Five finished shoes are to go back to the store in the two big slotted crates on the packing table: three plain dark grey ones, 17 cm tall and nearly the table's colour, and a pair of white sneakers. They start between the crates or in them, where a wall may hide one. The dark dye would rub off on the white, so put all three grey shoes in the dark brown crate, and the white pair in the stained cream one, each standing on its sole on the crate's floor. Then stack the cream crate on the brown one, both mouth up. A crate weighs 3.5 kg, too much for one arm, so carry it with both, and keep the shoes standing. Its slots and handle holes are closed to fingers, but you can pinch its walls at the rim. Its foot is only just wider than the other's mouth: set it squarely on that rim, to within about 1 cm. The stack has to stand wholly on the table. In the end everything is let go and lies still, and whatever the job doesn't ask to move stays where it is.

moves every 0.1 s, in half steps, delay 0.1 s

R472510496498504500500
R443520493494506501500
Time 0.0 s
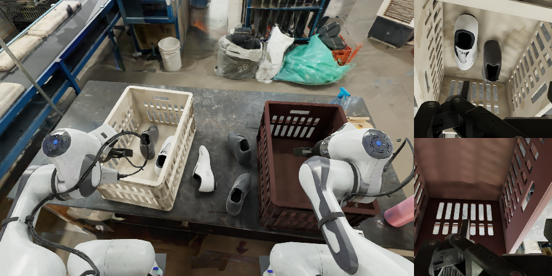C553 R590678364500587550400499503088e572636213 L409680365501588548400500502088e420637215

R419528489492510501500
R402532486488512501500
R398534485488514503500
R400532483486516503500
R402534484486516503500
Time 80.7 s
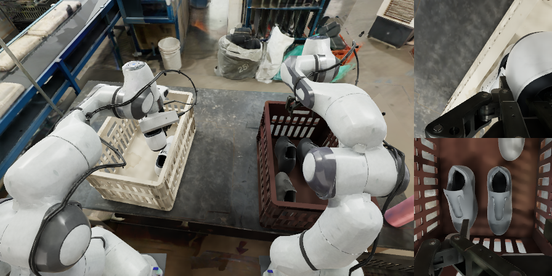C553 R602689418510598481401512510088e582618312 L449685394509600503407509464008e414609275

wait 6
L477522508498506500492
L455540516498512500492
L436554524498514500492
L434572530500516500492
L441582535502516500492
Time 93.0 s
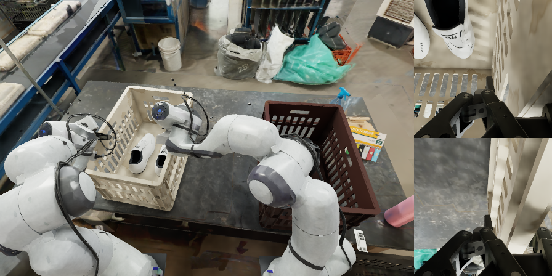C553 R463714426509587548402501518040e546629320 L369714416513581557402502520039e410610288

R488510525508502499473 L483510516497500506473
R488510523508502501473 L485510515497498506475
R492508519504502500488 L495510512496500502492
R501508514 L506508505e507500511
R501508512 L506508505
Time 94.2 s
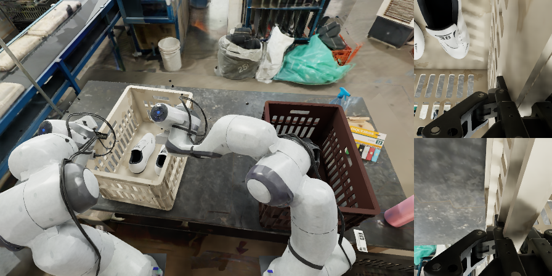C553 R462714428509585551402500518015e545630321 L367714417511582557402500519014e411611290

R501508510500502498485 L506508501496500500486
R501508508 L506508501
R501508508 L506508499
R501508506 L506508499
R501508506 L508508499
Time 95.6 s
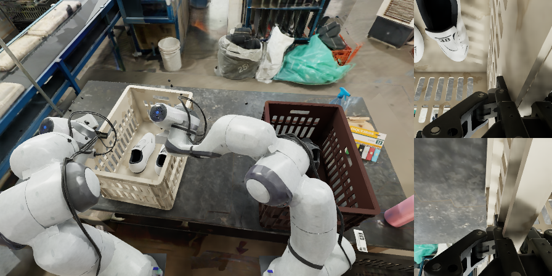C553 R462714429510585551402500519015e544631321 L367714418510583555402499519014e411611291

R501480506 L508478499
R501480506 L508478499
R501480506 L508478499
R500480504 L506478499
R500480502 L506478499
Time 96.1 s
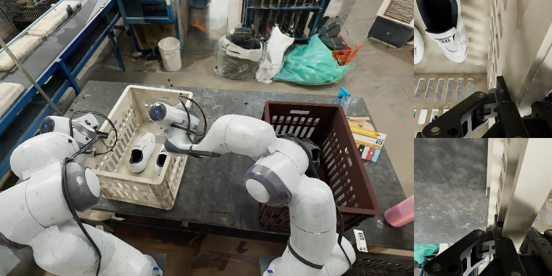C553 R462714430511585551402501520015e544631321 L367714418510584554402499519014e411611291

R498480500 L504478498
R496482498 L502478498
R496482498 L502478498506502497490
R496482496 L500478498506502497490
R496482496 L500478500506500497490
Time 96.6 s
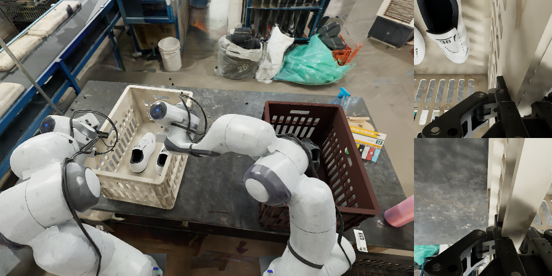C553 R462714430511586550402501520015e544631321 L368714418510584553402500519014e411611291

R496482496 L500478500506500499490
R496488496 L500484502506500499490
R498494498 L503490506506500499490
R500500498 L503496508
R502502498 L505498510
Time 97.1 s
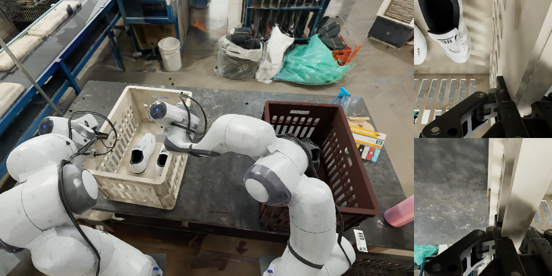C553 R462714430511586550402501519015e544631321 L368714416511584553402501519014e411610289

R502502498504500502525 L505498510506500499526
R502502498504500502525 L505498510506500499526
R502502498504500502525 L505498510506500499526
R507514493502500500517 L502516500502500502514
R512546481496500496506 L497546490494500505500
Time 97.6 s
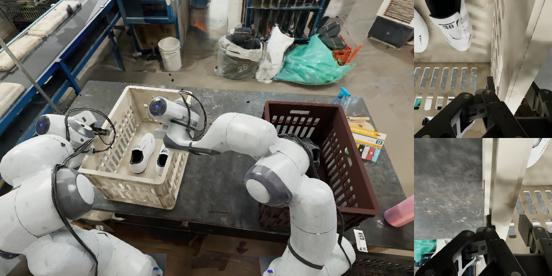C553 R461708432508584553402498519037e544630321 L369707419513580558402501520039e410610287

R514564479494500495500 L495562488490500505500
R513558483496500496500 L491558491489498507500
R507538493 L486546497491496509500
R502518502 L482532504493496509500
R498502504 L486520505495498506500
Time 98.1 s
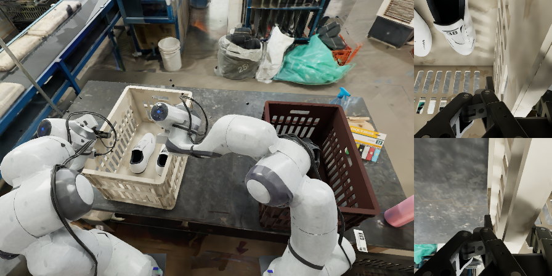C553 R463715429510585551402501518040e545630320 L370712417513581557402502520039e410610287

R497496506 L490510505
R496494504 L493500507
R496494504 L497492506
R496496504 L498492504
R496496504 L502494500
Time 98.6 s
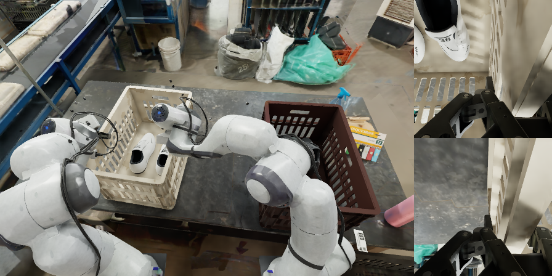C553 R463715429510585552402500519040e545630320 L368714418510583555402499519039e411611291

R496498502 L504498498
R498500502 L506500497
L506500497
L506500497
L504500498
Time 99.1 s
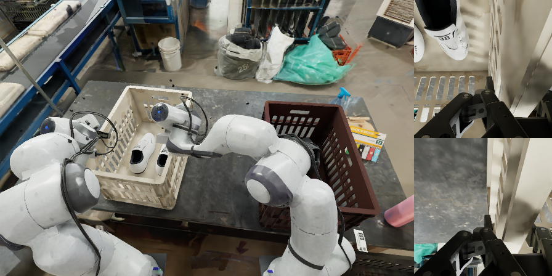C553 R462714430510585552402500519040e545630320 L368714418510583555402499519039e411611291

L504498498
hold
hold
hold
hold
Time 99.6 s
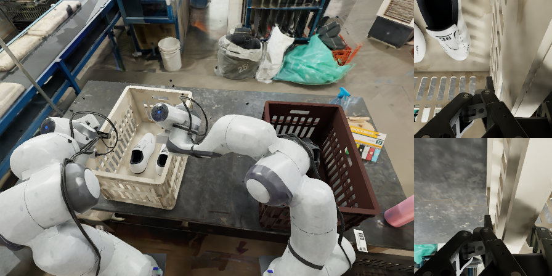C553 R462715430510585552402499519040e545630321 L368714418510583555402500519039e411611291

hold
R502498498500500498473 L502498498500500498473
R502498498500500498473 L502498498500500498473
R502500500498500498473 L500498498500500498475
R502500500498500498488 L500496498502500500492
L502496500
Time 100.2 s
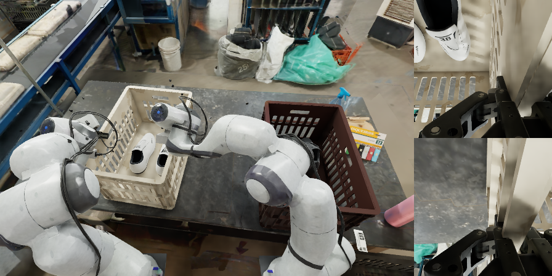C553 R462715430510585552402500519015e545630321 L368714418511583555402500519014e411611291

L502496500
L502496500
L502496500
hold
hold
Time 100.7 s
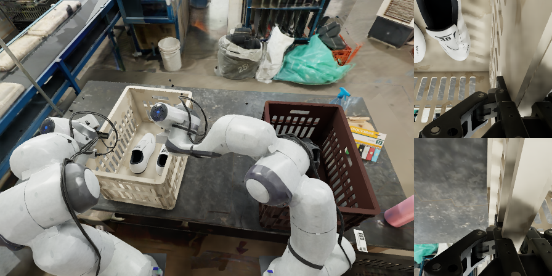C553 R462715430510585552402500519015e544631321 L368714418511583555402500519014e411611291

hold
R500500500500500500485 L502496500502500500486
R500500500500500500485 L502496500502500500486
R500500500500500500485 L502496500502500500486
hold
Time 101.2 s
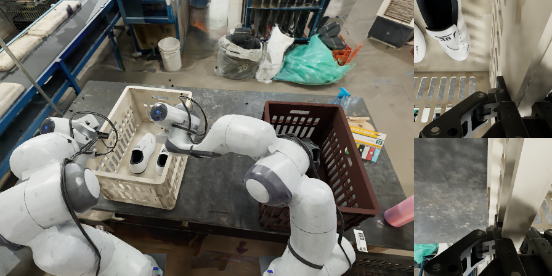C553 R462715430510585552402500519015e544631321 L368714418511583555402500519014e411611290

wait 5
R500492500 L502488500
R500484500 L502480500
R500478500 L502474500
R500472500 L502468500
R500472500 L502468500
R500472500 L500468502
R500472500 L500468504
R500472502 L501468506
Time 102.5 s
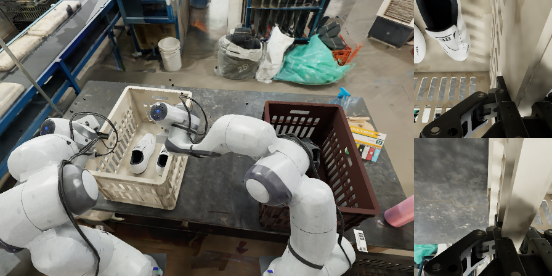C553 R462715429511585551402501518015e544631321 L368714417510583555402499519014e411610289

R500472502 L501468506
R500472502 L501468506
R500472502 L501468506
R500472502 L501468508
R500472504 L501468510
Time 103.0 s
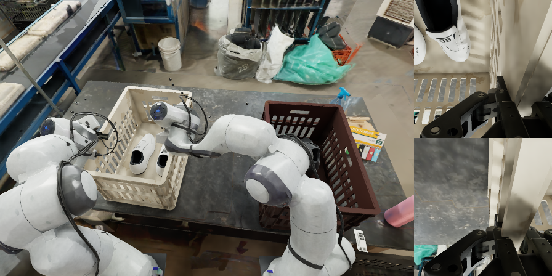C553 R462715429511586550402501518015e544631321 L368714416510584554402499519014e410610289

R500472504 L501468512
R500472504 L501470512
R501474506 L501472514
R502478504 L501474514
R502482504 L503480514
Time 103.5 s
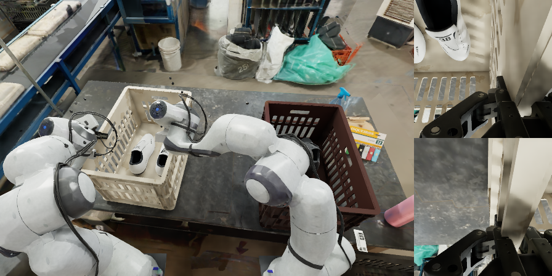C553 R462713429511586550402501519015e544630321 L368713416510583554402500519014e410610287

R502488502 L503484512
R502492502 L503488512
R502496502 L501490510
L501492510
L501496506
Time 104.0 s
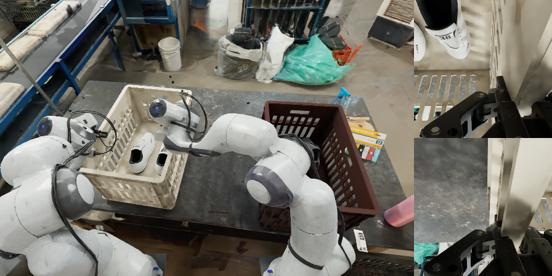C553 R462711429511586551402501520015e545630320 L368711417511582556402500519014e410610287

L500498504
hold
hold
hold
hold
hold
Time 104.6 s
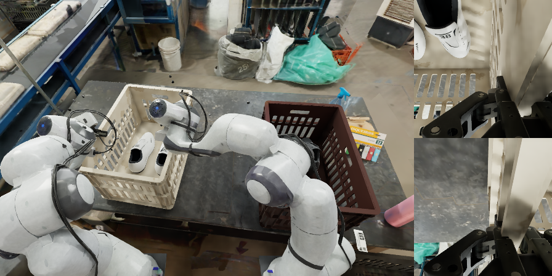C553 R462711429511586551402501520015e545630320 L368710417511582556402500519014e410610287

hold
hold
hold
hold
hold
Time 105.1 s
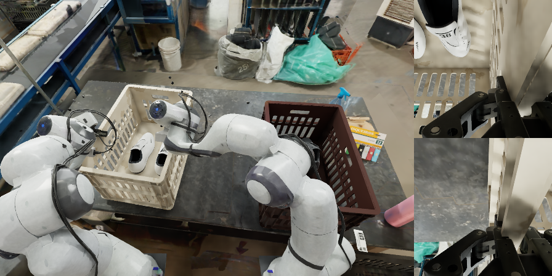C553 R462711429511585551402501519015e545630320 L368710417511582556402500519014e410610286

hold
R498486502 L502492500
R498474502 L504480500
R500460502 L506464499
R502446500 L506452497
R504434496 L509440493
R505428492 L511434491
R511422489 L517430486
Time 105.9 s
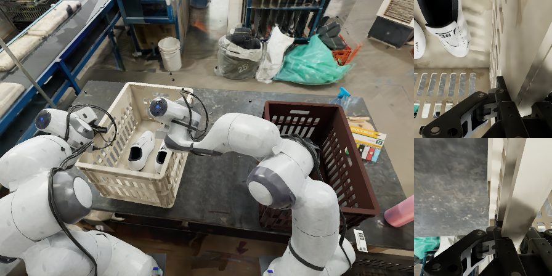C553 R464706431511584554402500520015e546628318 L369704418510583555402500519014e409610284

R517422486492498501490 L523428486
R525422484490496501490 L531426485
R531422483490496501490 L537426485
R539422485490496501490 L543426486
R543426482490496501490 L547428486
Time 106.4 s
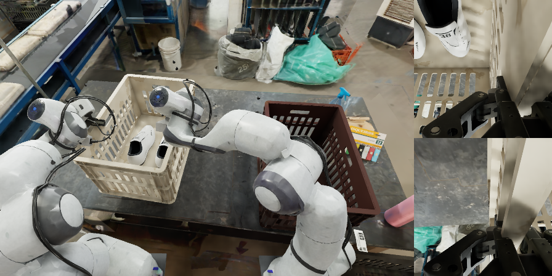C553 R468691430511583555402499520015e549624313 L373690417511583555402500519014e408610275

R547430482490496501490 L551430486
R548434480488496501490 L553432483
R550436480488496501490 L555434483
R553438481488496501490 L557436483500500500490
R553442481490494501490 L557438485
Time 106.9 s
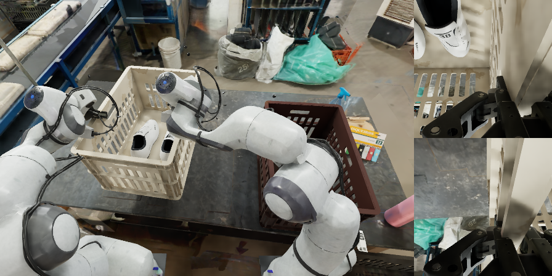C553 R476677429511583555402500520015e553619307 L382677415511583555402500519014e409610266

R555444483490494501490 L559438489
R555446489490494501490 L560438495
R558446493490494501490 L562440499
R558448501490494501490 L563440507500498502490
R559450507490494501490 L563440513
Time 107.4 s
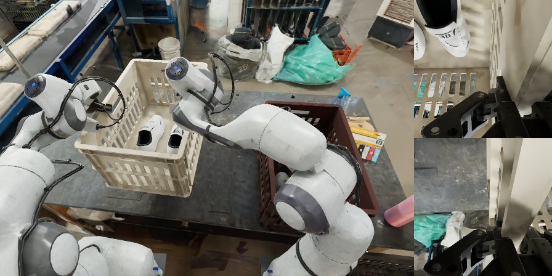C553 R486664427511583555402500520015e558615300 L392665413511583555402501518014e411611260

R557452513492494503490 L562442519
R558452517492494503490 L562442525
R556452521492496503490 L561444531
R556454523492496501490 L561444533
R559454529492494501490 L563446537
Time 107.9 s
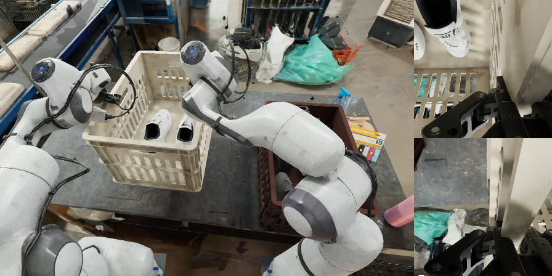C553 R499652429511583555402500519015e562613296 L405652413510583555402500518014e413611259

R559456533490494503490 L564448541
R561458537490494503490 L566450546502498500490
R564462539490494503490 L567452550
R564464541492496503490 L569454556
R500500500500500500490 L500500500500500500490
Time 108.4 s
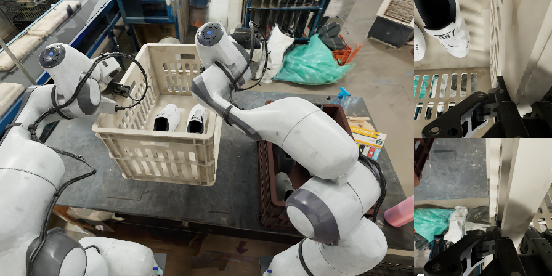C553 R509643431510583554402501517015e563612294 L415645413510583554402501517014e415611259

R500500500 L500500500
R486510497 L478516498
R484512503 L470524499
R487512509 L462532501
R491510515 L460534505
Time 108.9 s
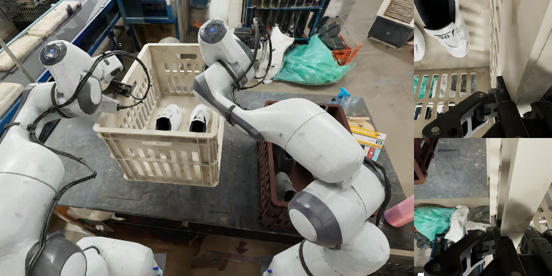C553 R510641429511583554402502517015e564611292 L417643410510584553401501517014e415611257

R498508518 L457536510
R496510518 L455534512
R500506522 L459530518
R504502524 L464526519
R524494542500500502490 L482512546506504503490
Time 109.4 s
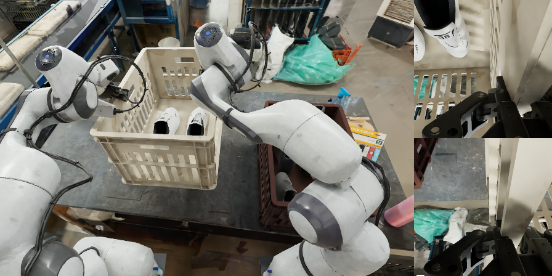C553 R507643427510584554401501517015e564611292 L414646408510584553401502516014e414612255

R543488558498500502490 L500498570508504503490
R543486560 L500498572508504503490
R500500500500500500490 L500500500500500500490
R500500500 L500500500
R496504496 L489506489
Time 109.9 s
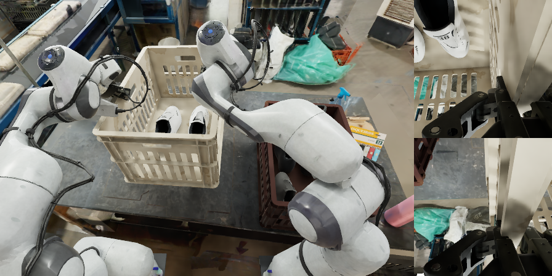C553 R509642428511583554401502517015e564611292 L416645409510584553401501517014e414612255

R496504500 L487512485
R501504506 L485516485
R503506510 L483522483
R505506514 L480526482
R509506515 L478526478
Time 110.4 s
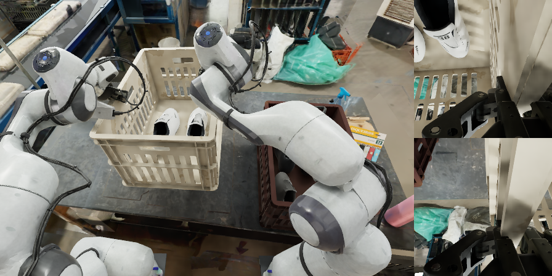C553 R507641426510583554401502516015e564611291 L414645405510585553401502515014e414613252

R512504519 L474526476
R516504521 L472526476
R520502522 L470526475
R522502524 L466526475
R526502524500506502490 L462526475502504502490
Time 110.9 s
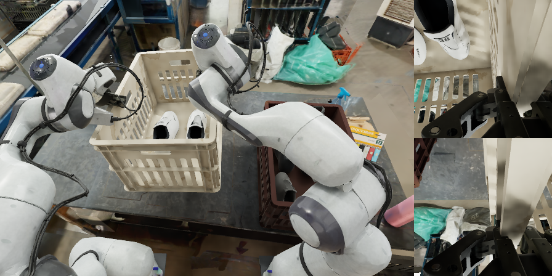C553 R505642425510583554401502514016e564611291 L413647400510585552401503515015e414614248

R528502526500506502490 L458526474502504504490
R532502527500506502490 L460522481504506504490
R535500529500508502490 L463518487504506504490
R550500544500508502490 L472506523505506506490
R563498559498510504490 L483494554506508505490
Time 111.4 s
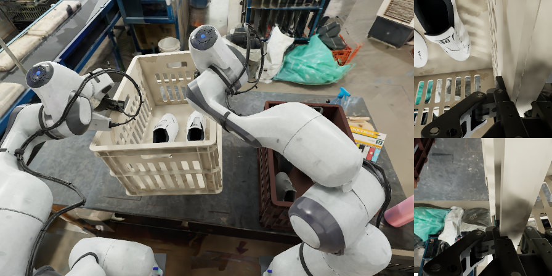C553 R503642424509584554401502513016e564611290 L412649397511585552401504514016e414616245

R576498572496512504490 L491486583509508507490
R575498572496510504490 L489486583509508507490
R579500581496510504490 L493478603509508507490
R500500500500500500490 L500500500500500500490
R500500500 L500500500
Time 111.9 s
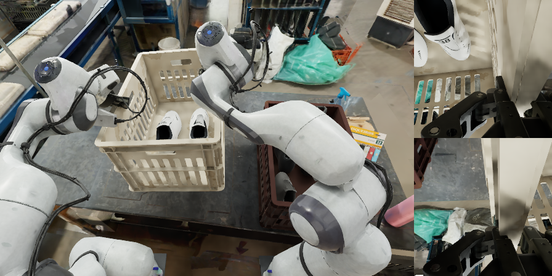C553 R508642426510584554401501516016e564611291 L416648401511584553401502516016e414615247

R487502489 L490506483
R491502493 L492510479
R494502501 L494514478
R499502508 L494518478
R503502514 L494520476
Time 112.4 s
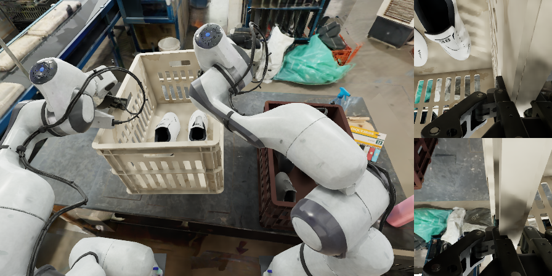C553 R506641423510584554401502515016e564611289 L415647397510585552401503514016e414616245

R506502518 L492522477
R508502519 L492520473
R512502523 L489520471
R516500525 L489518469
R518500527500506502490 L487518467502506502490
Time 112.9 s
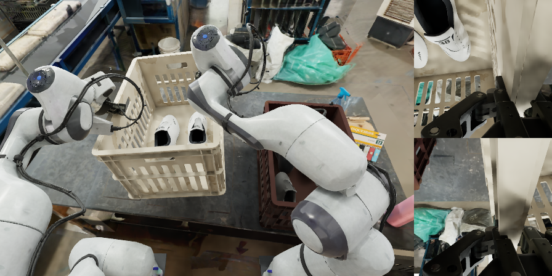C553 R504642422509584554401502513017e564611288 L414650392510585552401504513016e414618240

R523500528500506502490 L485516465502506502490
R525500530500508502490 L483516465502506502490
R529500530500508502490 L484512473502506504490
R531500531500508502490 L484510481502506504490
R535500533500510502490 L485508487502506504490
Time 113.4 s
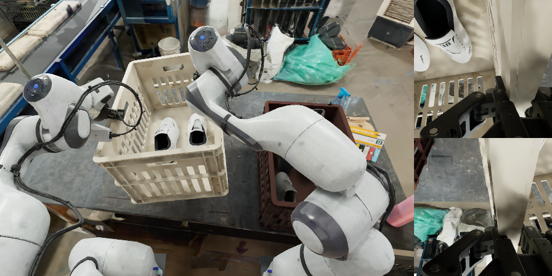C553 R502642421508584554401502512018e564611288 L413652388510585552401504513018e414620236

R544500546498510502490 L490496521504508504490
R553502560498512504490 L495488553505510506490
R560502569498512504490 L498480574506510505490
R567504580496512504490 L501472602507510507490
R570504588496512504490 L503468624509510507490
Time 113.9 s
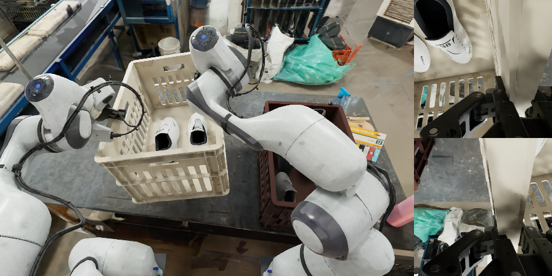C553 R504642422509584554401502513018e564611288 L415651389510584553401503513018e414620236

R564504593496510504490 L497468631508510505490
R500500500500500500490 L500500500500500500490
R500500500 L500500500
R491500487 L496508480
R491500493 L498510474
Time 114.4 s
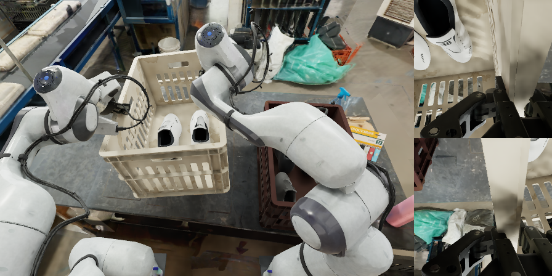C553 R507642424510584553401501516019e564611289 L417649393509585553401502513017e414618240

R492498499 L497514468
R495496506 L497516468
R499498512 L497516470
R504498518 L499518470
R506498524 L499516470
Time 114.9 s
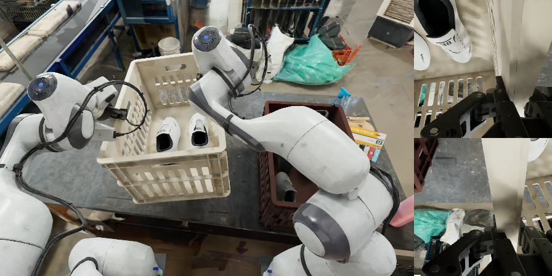C553 R505642420510584553401502514019e565610287 L416650387509585552401504511017e414621235

R510498525 L497516470502506502490
R512498527500504504490 L495514470502506502490
R512498527500506504490 L493514468502506502490
R515498529500506504490 L489514467502506502490
R517498531500506504490 L487514467502506502490
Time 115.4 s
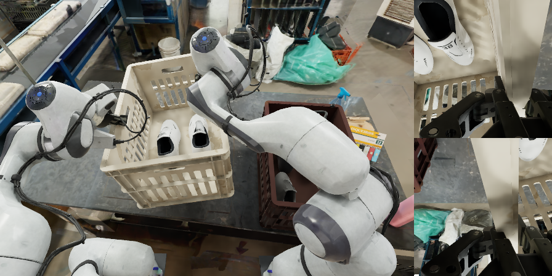C553 R504642420509584553401503513020e565610287 L417652381509585552401504511019e414624230

R519496530500506504490 L486512475502506504490e498522472
R519496532500506504490 L484512479504508504490
R521496532500506504490 L483508485504506504490
R523496534500508504490 L483506493504506504490
R525494536500508504490 L482504500502506504490
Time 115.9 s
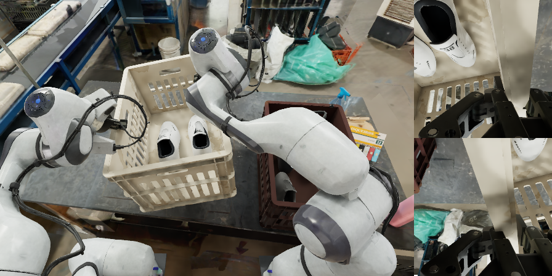C553 R503643419509584553401503512021e564610286 L417653378509585552401504510021e414626227

R527494536500508504490 L482504502502506504490
R527494536500508504490 L482504504502506504490
R527494536500508504490 L482504504502506504490
R519494530500506504490 L491500507502506504490
R510496523500506504490 L499496512502506504490
R510496521 L501492514502504504490
R508494517500504504490 L503490514
R507492513502502504490 L501484516502502504490
R507490511502500504490 L501480516
R509490507502498504490 L500476518502498504490
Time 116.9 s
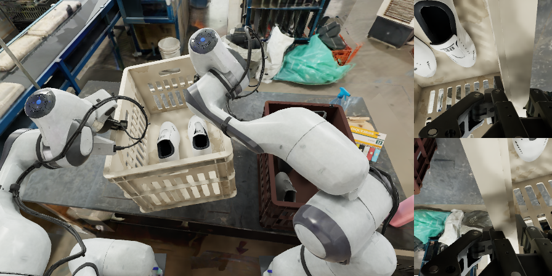C553 R503643419509584553401503513022e565610286 L417653377508585552401503510021e414627226

R508488505502496504490 L500474518
R508488503503494506490 L498474520504496502490
R500500500500500500490 L500500500500500500490
R500500500 L500500500
R498500504 L500510504
